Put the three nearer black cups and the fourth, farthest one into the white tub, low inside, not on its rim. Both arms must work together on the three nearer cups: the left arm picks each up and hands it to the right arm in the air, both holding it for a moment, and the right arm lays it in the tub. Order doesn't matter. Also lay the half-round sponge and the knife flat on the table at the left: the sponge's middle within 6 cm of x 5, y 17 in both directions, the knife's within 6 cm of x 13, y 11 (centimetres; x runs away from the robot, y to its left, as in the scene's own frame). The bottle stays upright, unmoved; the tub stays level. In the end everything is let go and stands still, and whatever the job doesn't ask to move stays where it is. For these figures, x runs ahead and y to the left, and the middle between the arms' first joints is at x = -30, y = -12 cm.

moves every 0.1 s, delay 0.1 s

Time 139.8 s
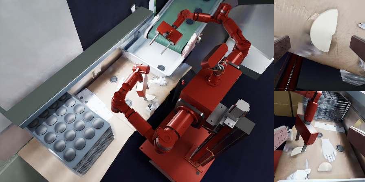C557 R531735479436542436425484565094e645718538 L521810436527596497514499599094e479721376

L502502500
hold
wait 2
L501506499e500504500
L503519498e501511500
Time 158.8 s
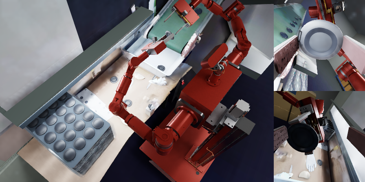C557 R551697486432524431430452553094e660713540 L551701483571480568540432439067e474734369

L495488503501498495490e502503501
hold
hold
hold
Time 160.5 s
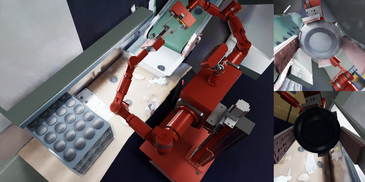C557 R546699482432524431430452553065e656714540 L549698484568476569538430439067e475736370

R500500500500500500493
R500500500500500500493
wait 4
L500500500500500500529
L500500500500500500529
L500500500500500500518
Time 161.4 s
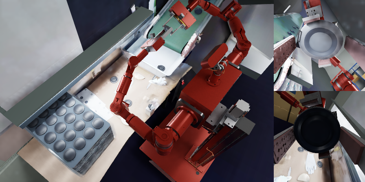C557 R546699482432524431430452553065e656714540 L549698484568476569538430439085e475736370

hold
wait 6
L504509499501501505500e500499500
L515533494503503518500e498495499
L524567486504506533500e495489497
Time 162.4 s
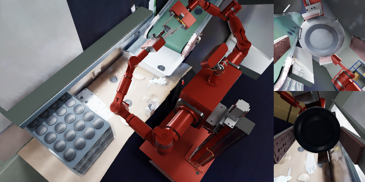C557 R546699482432524431430452553065e656714540 L551701483571480568542434438095e474735370

L521601477504510547500e492483495
L503630467504515557500e491479494
L474647456501520563500e491477494
L439649445496523564500e491476493
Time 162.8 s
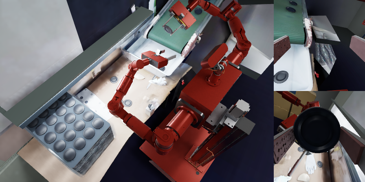C557 R546699482432524431430452553065e656714540 L553756469575543551561485422095e471727368

L408637434492526562500e492476492
L438572460494515534500e495486495
L429555458492514531500e496488495
L397563437486521541500e495484493
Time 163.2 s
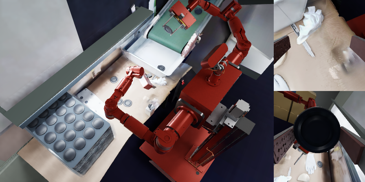C557 R546699482432524431430452553065e656714540 L522797447541588525535510407095e468720365

L387550432483520540500e495484493
L411525448486514529500e496487494
L447510469491508517500e498493497
L481502489497503506500e499497499
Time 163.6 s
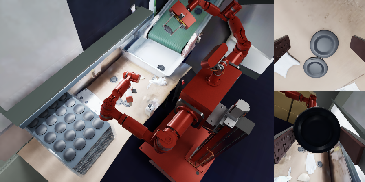C557 R546699482432524431430452553065e656714540 L484812424501600500512500401095e467715363

L497500498
hold
hold
hold
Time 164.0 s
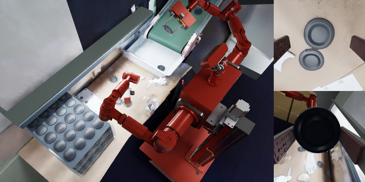C557 R546699482432524431430452553065e654714539 L484812423500600500511500401095e467714362

R496507500500500498490e497500500
R485527502500502490490e486500499
R472555503500504480490e472499498
R465582503501505471490e460497495
R466603504505508464490e451495491
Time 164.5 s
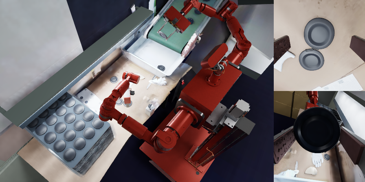C557 R536721484437542435422473557065e645713538 L484812423500600500511500401095e467714362

R474617509510511460490e446493486
R486620518515514459490e444492481
R499613530520516461490e445491476
R508595542524517465490e449490473
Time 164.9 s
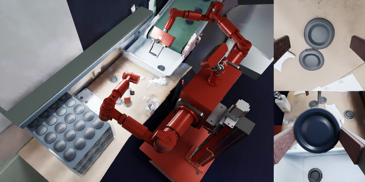C557 R529770492465584460430505571065e624710530 L484812423500600500511500401095e467714362

R513572550526517471490e455490472
R514547549525516479490e464491474
R511526541521512486490e475493479
R506511527513507492490e484496486
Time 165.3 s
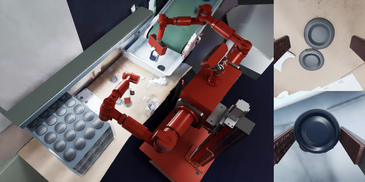C557 R534792510489599494448499586065e609707521 L484812423500600500511500401095e467714362

R502503510505503497490e494499494
hold
hold
hold
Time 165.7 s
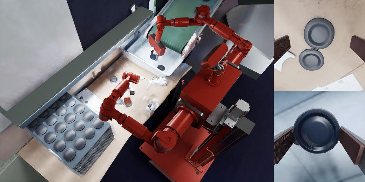C557 R535794515493600503452494588065e606707518 L484812423500600500511500401095e467715363

hold
L500507501e501504502
L500520502e503512505
L501522501e503514505
L501511500e502507503
L500503500
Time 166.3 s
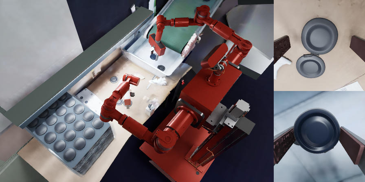C557 R535794515493600503452494588065e606707518 L484818424500600500510500401095e467718363

hold
hold
hold
L500501500500500500488
L500502500500500500488
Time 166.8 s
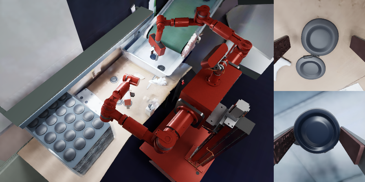C557 R535794515493600503452494588065e606707518 L484818424500600500511500401087e467718363

L500502500
L500502500
L500503500
L500503500
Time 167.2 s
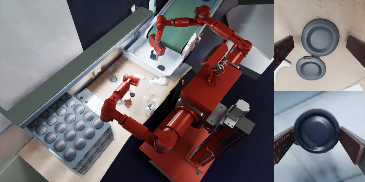C557 R535794515493600503452494588065e606707518 L484819424500600500511500401083e467718363

L500502500
hold
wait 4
R500505500 L500503500
R500510500 L500505500
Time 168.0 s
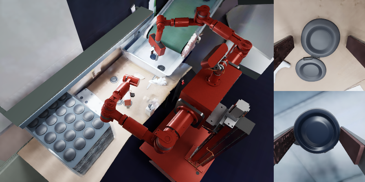C557 R535794515493600503452494588065e606707518 L484820424500600500511500401083e467719364

R500513500 L500505500
R500513500 L500505500
R500513500 L500505499
R500512500 L500504500
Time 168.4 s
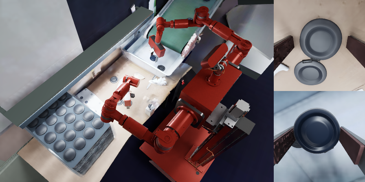C557 R535799515493600503452494588065e605710519 L484822424500600500510500401083e468720364

R500512500 L500502500500500500475
R500513500 L500501500500500500476
R500513500 L500500500500500500489
R500513500 L500499499499500500494
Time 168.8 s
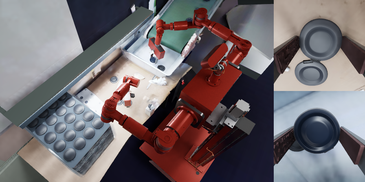C557 R535804515493600503452494588065e605713519 L484822424500600501510501401064e468720364

R500512500 L500500499499500500494
R500512499 L500500499500500500495
R500513500 L500499499500500500505
R500513500 L500497500
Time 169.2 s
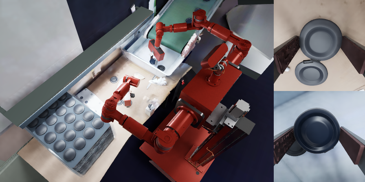C557 R535809515493600503452494588065e605715518 L484822424500600500510500401064e468720364

R500512500 L500496500
R500512500 L500496500
R500513500 L500496500
R500513499 L500496499
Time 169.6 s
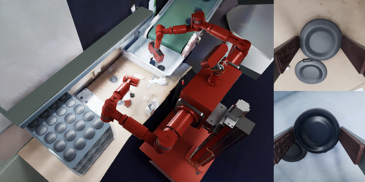C557 R535815515493600503453494588065e604718518 L484821424500600500510500401064e468719364

R500510499 L500495499
R500508500 L500494500
R500504500500499500514 L500494500
R500501500500499500511 L500494500
